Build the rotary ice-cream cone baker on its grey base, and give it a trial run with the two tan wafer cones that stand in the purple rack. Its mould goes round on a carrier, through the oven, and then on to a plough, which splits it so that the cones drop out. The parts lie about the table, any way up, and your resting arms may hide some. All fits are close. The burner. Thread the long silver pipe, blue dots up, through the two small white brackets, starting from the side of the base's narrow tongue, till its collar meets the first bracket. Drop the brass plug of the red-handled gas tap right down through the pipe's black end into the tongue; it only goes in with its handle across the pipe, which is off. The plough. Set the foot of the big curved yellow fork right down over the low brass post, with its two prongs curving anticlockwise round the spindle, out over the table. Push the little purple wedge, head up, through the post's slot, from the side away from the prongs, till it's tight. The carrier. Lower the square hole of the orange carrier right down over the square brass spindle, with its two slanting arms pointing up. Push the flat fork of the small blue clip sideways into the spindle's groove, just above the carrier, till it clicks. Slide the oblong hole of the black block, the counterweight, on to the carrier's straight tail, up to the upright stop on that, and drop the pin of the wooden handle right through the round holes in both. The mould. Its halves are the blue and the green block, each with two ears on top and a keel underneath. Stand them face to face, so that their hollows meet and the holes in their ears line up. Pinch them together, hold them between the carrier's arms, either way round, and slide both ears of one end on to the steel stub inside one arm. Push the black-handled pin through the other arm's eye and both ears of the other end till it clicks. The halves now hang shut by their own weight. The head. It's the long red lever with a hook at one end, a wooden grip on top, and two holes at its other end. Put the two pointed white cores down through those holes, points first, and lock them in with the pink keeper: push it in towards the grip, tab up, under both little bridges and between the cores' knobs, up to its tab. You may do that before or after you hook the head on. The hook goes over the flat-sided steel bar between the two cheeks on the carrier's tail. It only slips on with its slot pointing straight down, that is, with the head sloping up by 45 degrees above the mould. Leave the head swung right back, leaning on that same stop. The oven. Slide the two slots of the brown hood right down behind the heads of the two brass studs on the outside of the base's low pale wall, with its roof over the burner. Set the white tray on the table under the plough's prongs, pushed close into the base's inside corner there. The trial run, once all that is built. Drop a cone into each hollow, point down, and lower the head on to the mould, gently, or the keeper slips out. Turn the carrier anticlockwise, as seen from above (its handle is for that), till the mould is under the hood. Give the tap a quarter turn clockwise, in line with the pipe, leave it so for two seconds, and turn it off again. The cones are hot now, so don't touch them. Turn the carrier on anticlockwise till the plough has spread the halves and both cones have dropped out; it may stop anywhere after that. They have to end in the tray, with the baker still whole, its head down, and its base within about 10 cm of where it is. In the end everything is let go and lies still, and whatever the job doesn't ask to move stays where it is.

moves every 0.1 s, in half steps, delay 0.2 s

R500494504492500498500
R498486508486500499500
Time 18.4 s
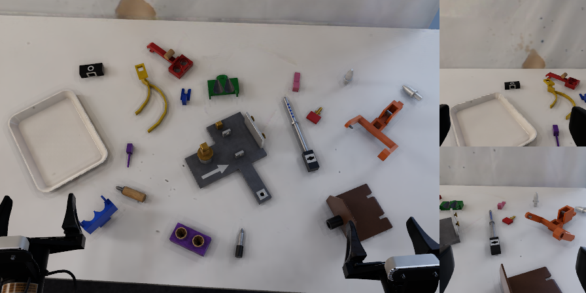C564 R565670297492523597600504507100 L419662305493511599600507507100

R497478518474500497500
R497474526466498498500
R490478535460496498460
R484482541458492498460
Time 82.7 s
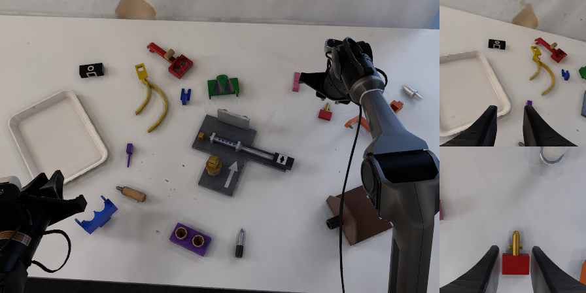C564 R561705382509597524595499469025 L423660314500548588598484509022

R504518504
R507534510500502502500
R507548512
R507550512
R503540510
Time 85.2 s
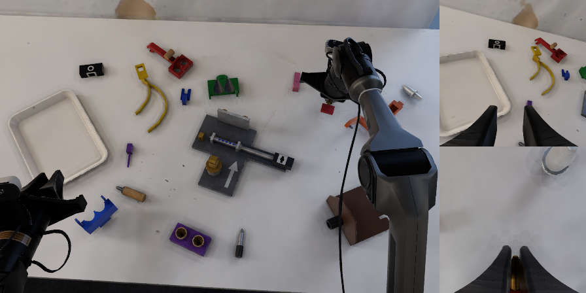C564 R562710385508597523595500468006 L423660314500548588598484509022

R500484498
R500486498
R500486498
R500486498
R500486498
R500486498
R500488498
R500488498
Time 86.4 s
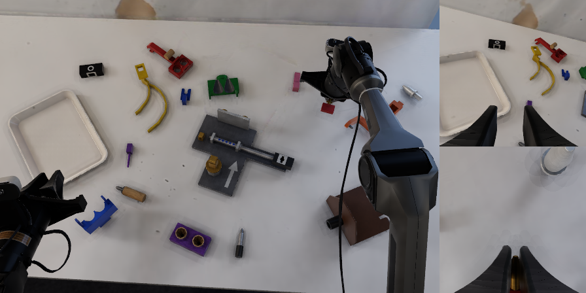C564 R562709385508597523595500468006 L423660314500548588598484509022

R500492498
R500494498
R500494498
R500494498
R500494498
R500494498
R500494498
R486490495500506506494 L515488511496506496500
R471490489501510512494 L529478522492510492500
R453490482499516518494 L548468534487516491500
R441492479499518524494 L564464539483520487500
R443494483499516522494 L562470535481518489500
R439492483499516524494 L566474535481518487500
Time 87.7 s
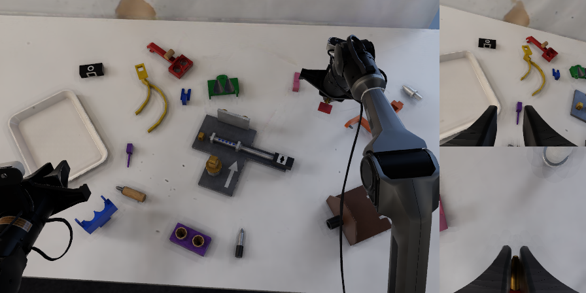C564 R558706382503597522592507461007 L429655320508552585598481503022

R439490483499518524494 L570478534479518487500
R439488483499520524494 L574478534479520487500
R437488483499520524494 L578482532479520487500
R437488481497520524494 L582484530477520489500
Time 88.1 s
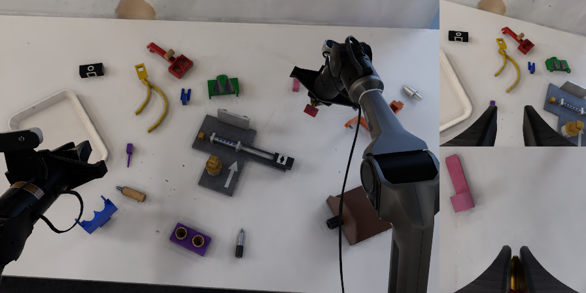C564 R550705379492597521586517452007 L439651327520560578596474496022

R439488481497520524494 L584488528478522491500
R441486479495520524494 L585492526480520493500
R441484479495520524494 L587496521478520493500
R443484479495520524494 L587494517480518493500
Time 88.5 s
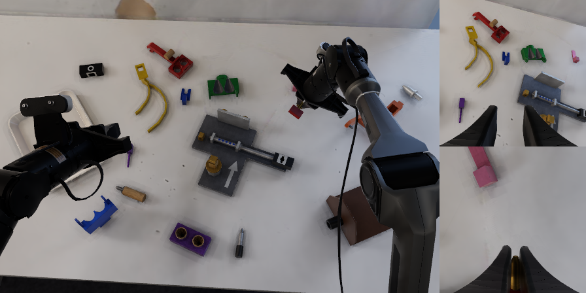C564 R541702376482596521577526442007 L452650333531568567594469488022

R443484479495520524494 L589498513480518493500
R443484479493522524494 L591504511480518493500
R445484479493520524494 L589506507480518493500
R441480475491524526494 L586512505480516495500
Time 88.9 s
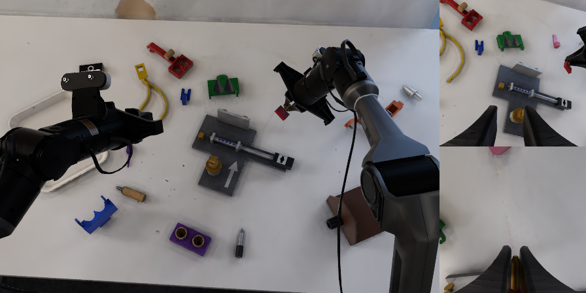C564 R533699372472594520566534432007 L467650338539573556592464482022

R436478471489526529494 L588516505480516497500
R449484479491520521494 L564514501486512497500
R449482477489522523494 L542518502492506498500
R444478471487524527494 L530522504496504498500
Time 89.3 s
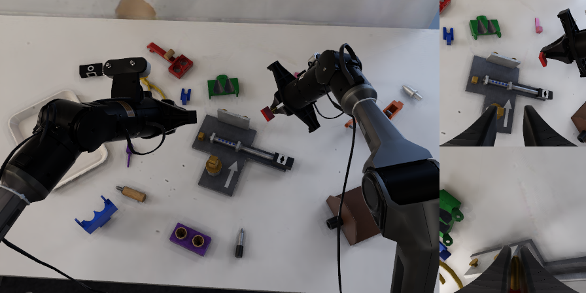C564 R524695368462591519551538423007 L480653340545577545589461478022

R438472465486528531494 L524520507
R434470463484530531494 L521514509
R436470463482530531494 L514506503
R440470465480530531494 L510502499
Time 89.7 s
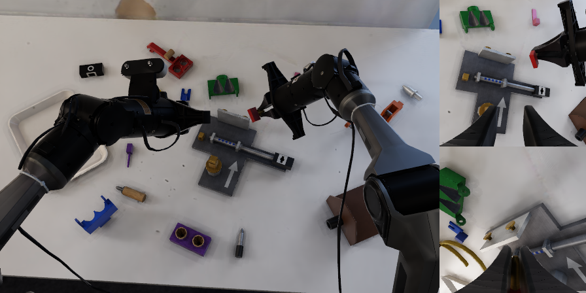C564 R516691363452586519534538414007 L483657342545578543589460479022

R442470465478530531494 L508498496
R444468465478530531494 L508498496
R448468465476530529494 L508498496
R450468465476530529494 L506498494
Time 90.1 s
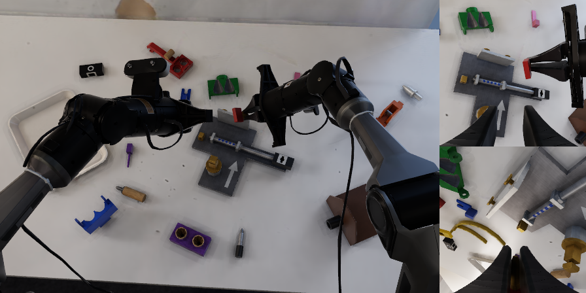C564 R507685358441579518513531406007 L483657342546578543589460479022

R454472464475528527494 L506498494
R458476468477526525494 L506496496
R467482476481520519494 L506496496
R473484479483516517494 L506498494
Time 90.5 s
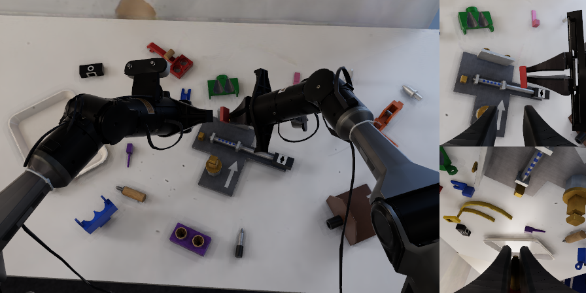C564 R500679352433572518494520402007 L484657342545578543589460479022

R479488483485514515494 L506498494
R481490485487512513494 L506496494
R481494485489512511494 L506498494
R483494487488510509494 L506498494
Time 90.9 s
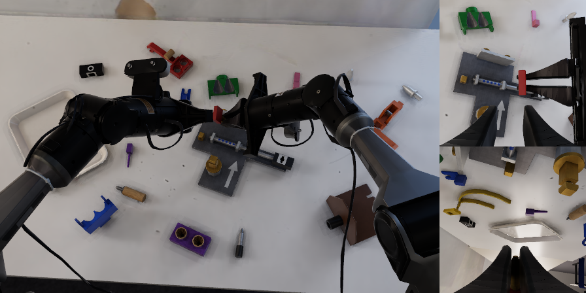C564 R497676350428567519486512402007 L484657342546578543589460479022

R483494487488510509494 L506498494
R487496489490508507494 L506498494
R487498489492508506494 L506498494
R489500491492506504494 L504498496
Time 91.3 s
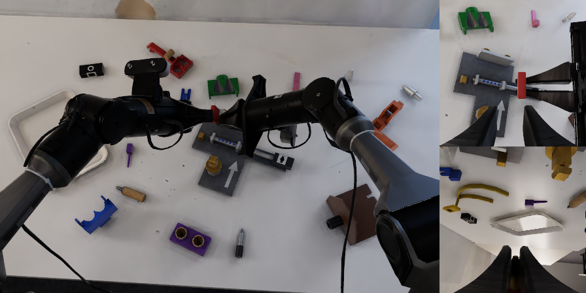C564 R496675348426565519481507402007 L484657342546578543589460479022

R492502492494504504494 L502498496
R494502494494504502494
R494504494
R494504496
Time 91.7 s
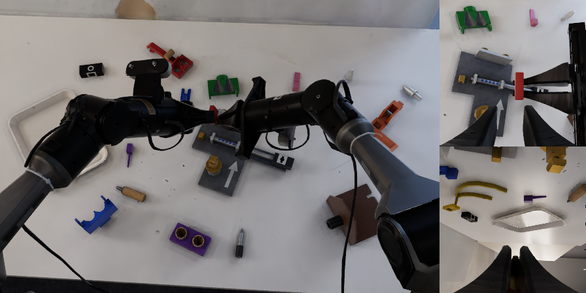C564 R495674347426564519479505402007 L484657342546578543589459478022

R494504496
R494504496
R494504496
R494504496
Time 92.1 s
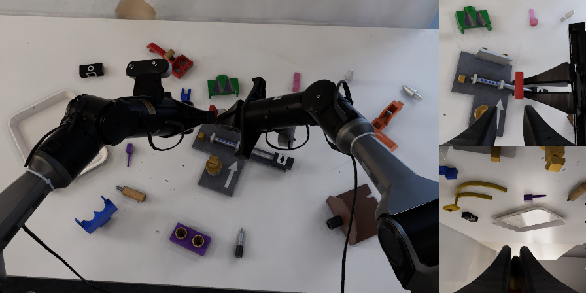C564 R495674347426564519478504403007 L484657342546578543589459478022

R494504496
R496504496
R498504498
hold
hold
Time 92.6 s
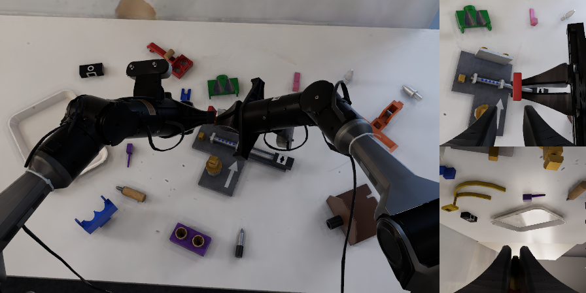C564 R494674347426564519478503403007 L484657342546578543589459478022

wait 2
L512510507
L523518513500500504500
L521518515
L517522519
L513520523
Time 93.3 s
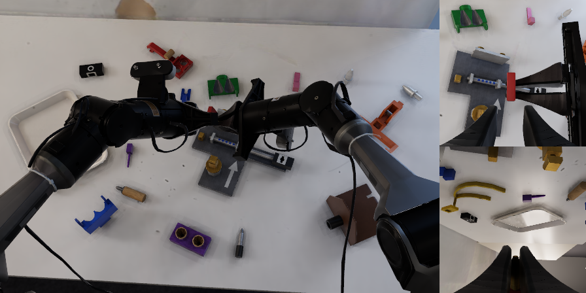C564 R494674347426564519478503403007 L487659342546578542589460477022

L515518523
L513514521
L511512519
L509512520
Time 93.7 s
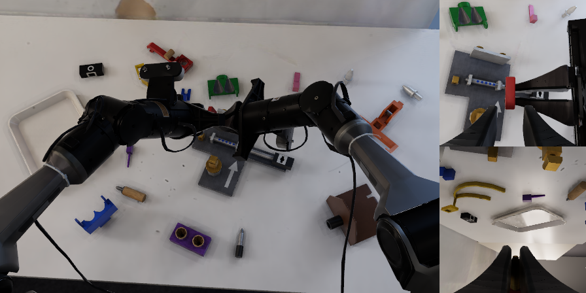C564 R494674347426564519478503403007 L489662343546578542589460477022

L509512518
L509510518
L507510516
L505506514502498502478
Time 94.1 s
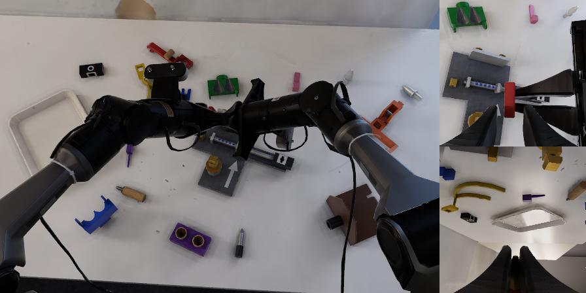C564 R494674347426564519478503403007 L490664345545578542589461477022

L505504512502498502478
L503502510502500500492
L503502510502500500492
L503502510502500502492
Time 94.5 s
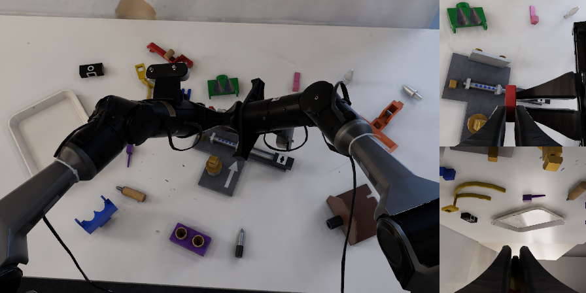C564 R494674347426564519477503403006 L490664345545578543589461478008

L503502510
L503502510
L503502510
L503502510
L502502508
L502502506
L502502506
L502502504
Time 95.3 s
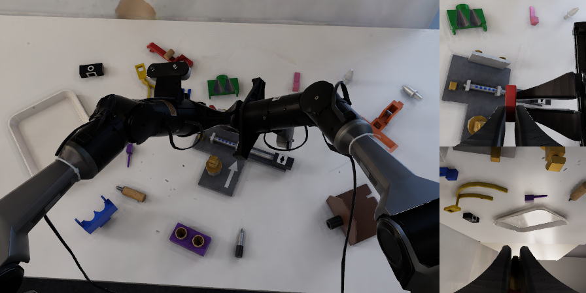C564 R494674347426564520477504403007 L490664346545578543589461477008

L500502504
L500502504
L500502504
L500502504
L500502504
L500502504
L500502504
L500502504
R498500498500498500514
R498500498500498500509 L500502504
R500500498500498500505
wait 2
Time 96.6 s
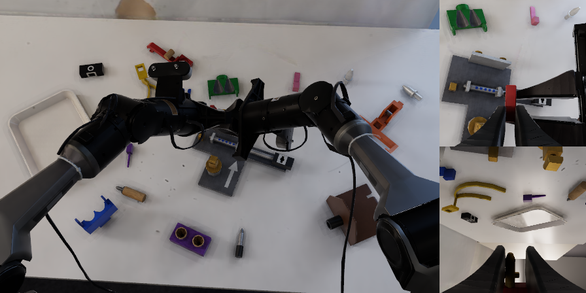C564 R494674347426564519477503403016 L491665346545578543589461477008

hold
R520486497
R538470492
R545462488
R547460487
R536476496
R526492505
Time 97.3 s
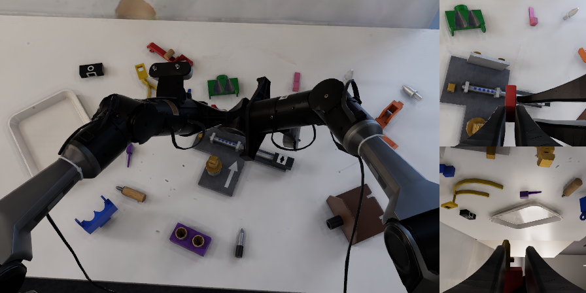C564 R498669344424563517479502402016 L491665346545578543589461477008

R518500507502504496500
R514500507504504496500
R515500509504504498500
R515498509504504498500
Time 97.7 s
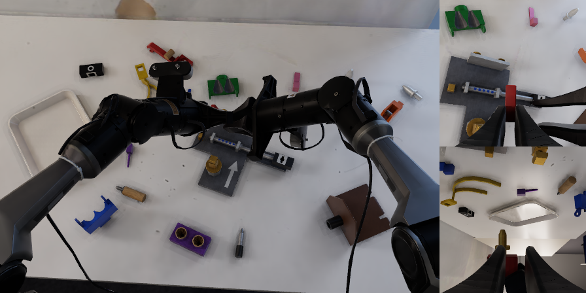C564 R499668344425564517480502402016 L491665346545578543589461477008

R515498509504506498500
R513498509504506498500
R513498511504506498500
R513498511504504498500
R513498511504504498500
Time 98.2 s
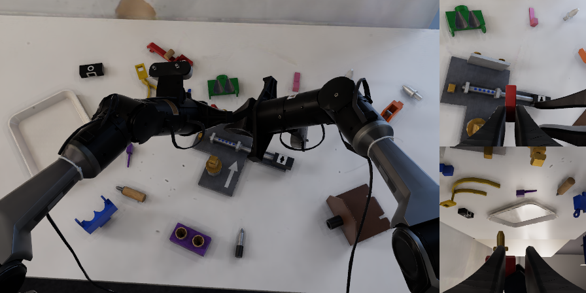C564 R500668343425564517480502402016 L491665346545578543589461477008

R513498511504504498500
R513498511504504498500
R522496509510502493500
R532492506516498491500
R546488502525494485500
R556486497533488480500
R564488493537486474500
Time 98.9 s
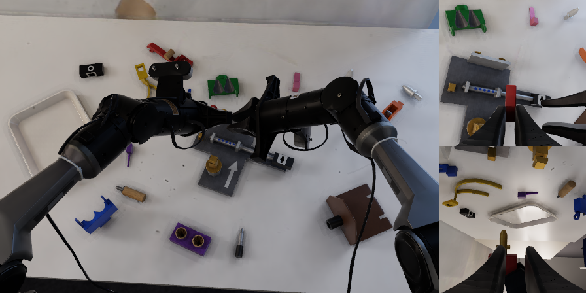C564 R503667343426565519482507402016 L491665346545578543589461477008

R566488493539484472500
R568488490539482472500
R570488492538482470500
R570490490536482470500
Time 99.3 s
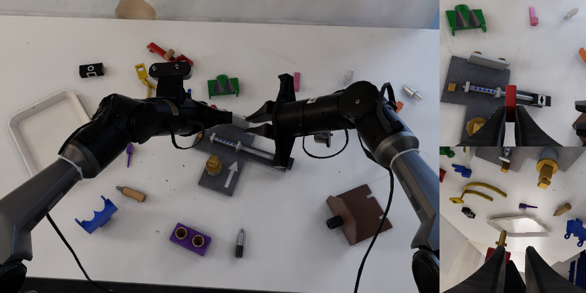C564 R512665340433570524494527404016 L491665346545578543589461477008

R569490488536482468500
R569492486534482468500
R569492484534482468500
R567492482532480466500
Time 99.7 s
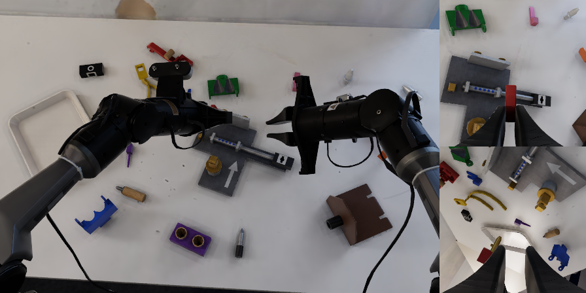C564 R521663337441575530510544411016 L491665346545578543589461477008

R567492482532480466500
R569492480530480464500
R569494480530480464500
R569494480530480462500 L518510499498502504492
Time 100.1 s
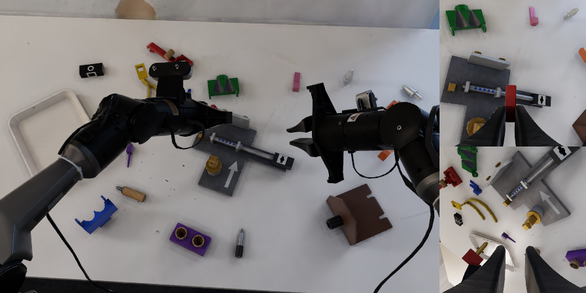C564 R531661333449579536529555421016 L491665346545578543589461477008

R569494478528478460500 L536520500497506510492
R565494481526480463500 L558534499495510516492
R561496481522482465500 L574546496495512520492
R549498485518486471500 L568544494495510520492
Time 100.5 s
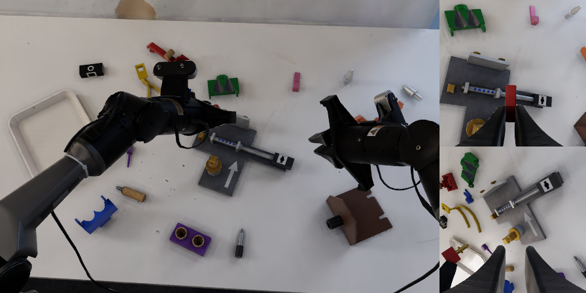C564 R541660329460582542549557434016 L495666347542580542590465476008

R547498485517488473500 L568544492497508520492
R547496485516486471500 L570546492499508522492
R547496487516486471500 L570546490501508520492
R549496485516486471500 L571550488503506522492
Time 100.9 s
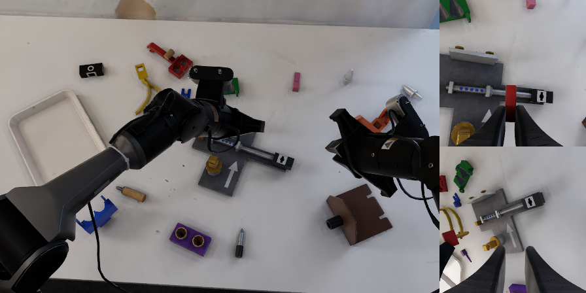C564 R547659325467583545562555443016 L506673346535586538592475471008

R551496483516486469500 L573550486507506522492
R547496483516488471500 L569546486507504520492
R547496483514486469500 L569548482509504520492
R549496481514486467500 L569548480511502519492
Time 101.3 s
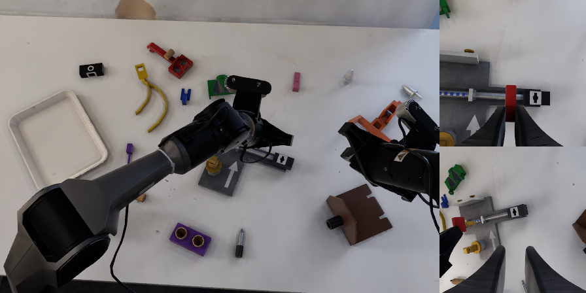C564 R554659321475584549573549453016 L518681344526588539593488467008

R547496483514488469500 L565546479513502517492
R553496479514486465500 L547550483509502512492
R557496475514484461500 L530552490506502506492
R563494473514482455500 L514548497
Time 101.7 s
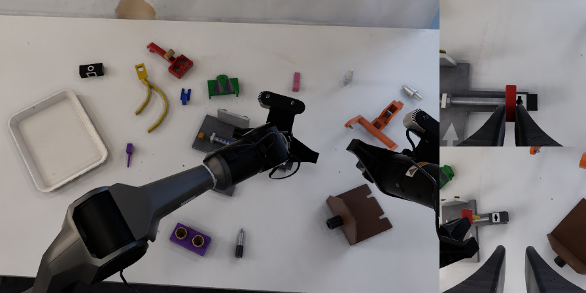C564 R560659317484584552583540462016 L528689341518588544593499464008

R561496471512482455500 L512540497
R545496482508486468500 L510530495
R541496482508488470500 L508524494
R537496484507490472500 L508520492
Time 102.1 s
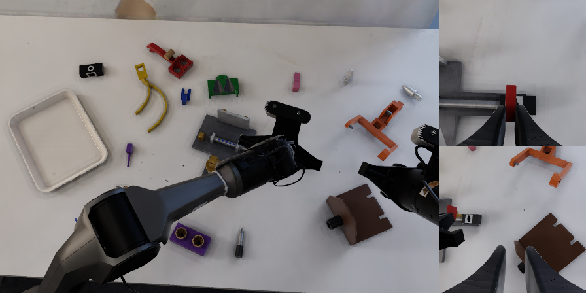C564 R568658312496583555593523472016 L529694342517587546594500465008

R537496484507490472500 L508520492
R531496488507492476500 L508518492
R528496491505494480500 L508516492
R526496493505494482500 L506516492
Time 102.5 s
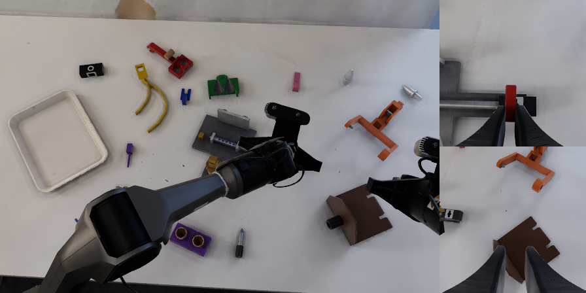C564 R572658309503582557597512478016 L529695342517587546594500465008

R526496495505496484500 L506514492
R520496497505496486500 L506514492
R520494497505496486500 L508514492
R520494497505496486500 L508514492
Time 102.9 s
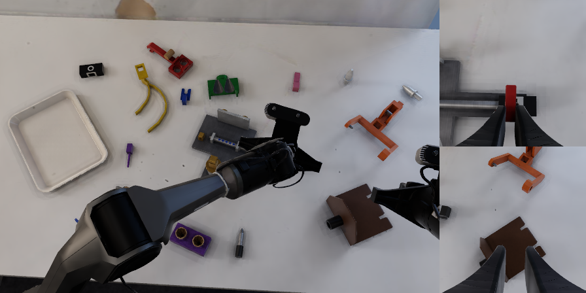C564 R574658307507582557598505481016 L529695342517587546594500465008

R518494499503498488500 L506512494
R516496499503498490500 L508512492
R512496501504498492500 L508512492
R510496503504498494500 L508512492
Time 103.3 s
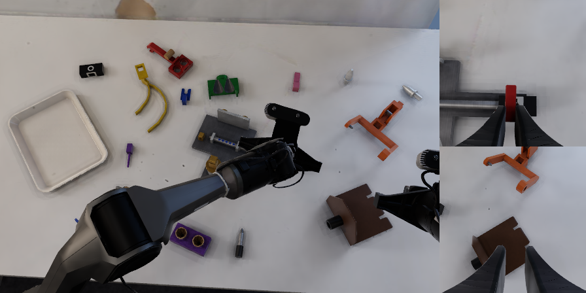C564 R576658306509581558599501483016 L529695342517587546594500465008

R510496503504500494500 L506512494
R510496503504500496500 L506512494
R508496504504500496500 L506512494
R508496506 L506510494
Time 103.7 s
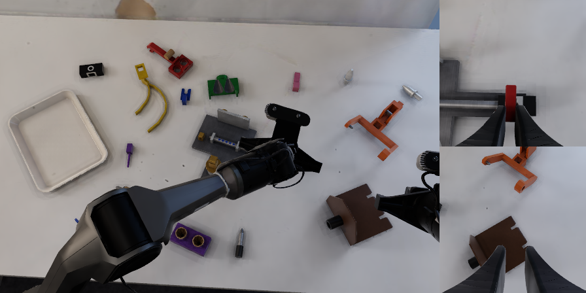C564 R576658305510581558599500484016 L529695342518587546594500465008

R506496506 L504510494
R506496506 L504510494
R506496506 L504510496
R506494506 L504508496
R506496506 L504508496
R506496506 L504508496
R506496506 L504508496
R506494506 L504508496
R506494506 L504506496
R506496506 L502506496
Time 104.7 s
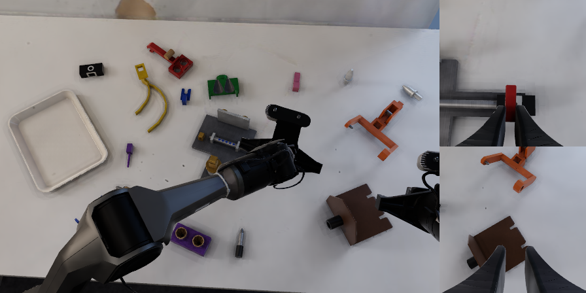C564 R577658305510581558599500484016 L529696341518587546593500464008

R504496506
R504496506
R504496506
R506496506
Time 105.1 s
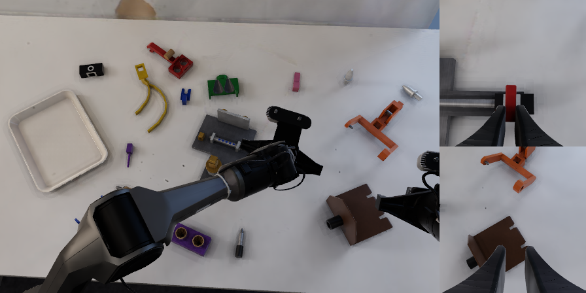C564 R577658305510581558599499484016 L529697341518587546593500464008

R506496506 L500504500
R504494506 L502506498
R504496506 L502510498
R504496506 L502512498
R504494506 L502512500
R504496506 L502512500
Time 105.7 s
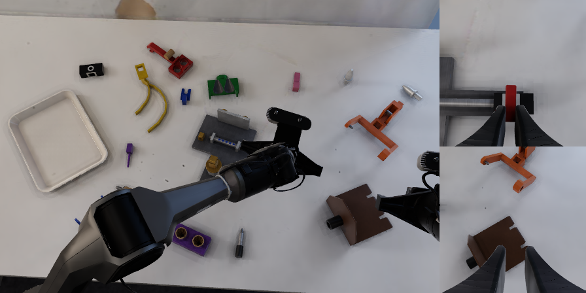C564 R577658305510581558599499484016 L530698341518587546593500464008

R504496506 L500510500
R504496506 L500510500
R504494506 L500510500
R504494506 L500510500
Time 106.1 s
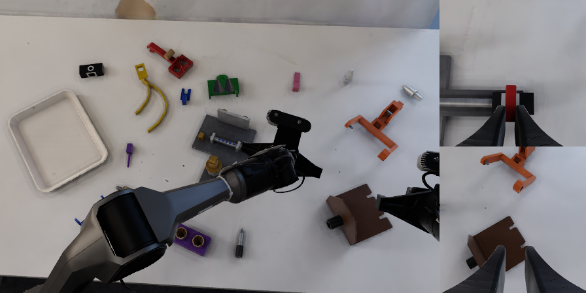C564 R577658305510581558599499484016 L530700341518587546593500464008

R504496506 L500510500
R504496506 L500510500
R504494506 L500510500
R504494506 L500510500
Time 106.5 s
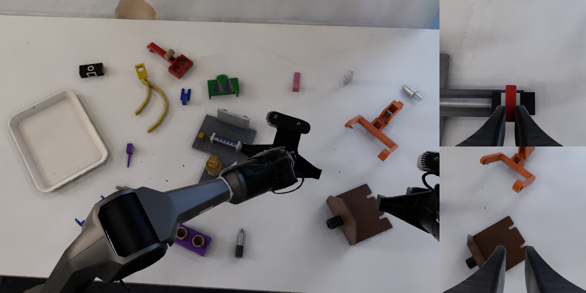C564 R577658305510581558599499484016 L530701341518587546593500464008

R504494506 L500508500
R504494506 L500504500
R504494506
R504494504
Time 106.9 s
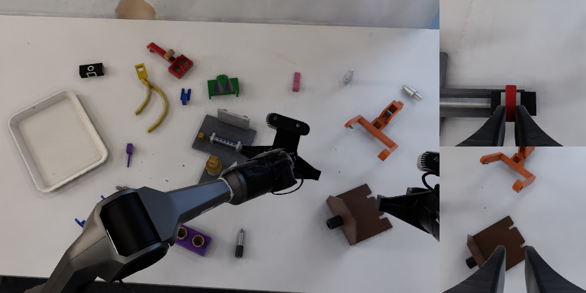C564 R577658305510581558599499484016 L530703341518587546593500464008

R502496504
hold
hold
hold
